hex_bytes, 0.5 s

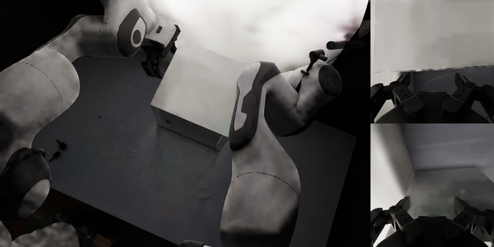R 205 889 306, -30 93 20, -49 3 -87, 85. L -55 881 416, 32 94 -16, -46 1 -89, 85. Camera 1084, 0 97 24, 100 0 0

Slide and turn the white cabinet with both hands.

8B1B407B5954810B1E0008EB7F385A6C6809B26001
